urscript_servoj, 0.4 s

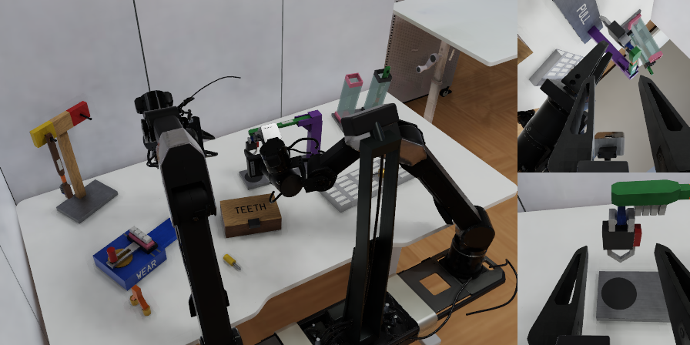R joints 57 129 -82 -28 -61 17, 404 27 130, 98 -9 -18, -10 -100 -1, 51. L joints -9 112 -104 45 -44 -82, 401 149 190, 30 -75 -60, 73 -23 65, 35. Camera -504 504 922, 68 -36 -65, -48 -88 -1
servoj([1.0015, 2.2518, -1.4338, -0.4928, -1.0613, 0.2985]) # right
rq_move(121) # right
servoj([-0.1499, 1.9470, -1.8202, 0.7881, -0.7641, -1.4244]) # left
rq_move(162) # left

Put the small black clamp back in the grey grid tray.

servoj([0.9643, 2.2953, -1.4932, -0.4753, -1.0521, 0.2914]) # right
rq_move(120) # right
rq_move(159) # left
